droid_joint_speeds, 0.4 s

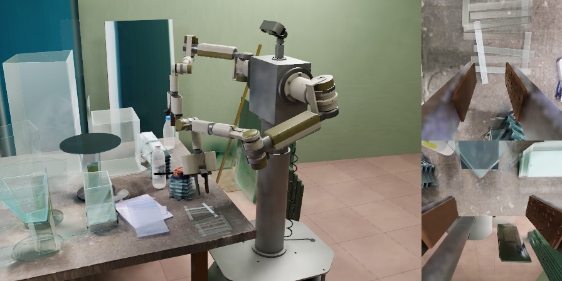R joints 4 46 -112 -86 -91 -113, 424 -286 253, 0 0 -100, 0 -100 0, 83. L joints 17 85 -72 113 -101 21, 425 146 87, 0 33 -94, 100 3 1, 33. Camera 945 1676 913, -32 -88 -34, -94 34 0

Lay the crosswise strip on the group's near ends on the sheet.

[0.00, 0.00, 0.00, 0.00, 0.00, 0.00, 0.00, 0.13, 0.04, 0.13, 0.07, 0.04, -0.16, 0.64]
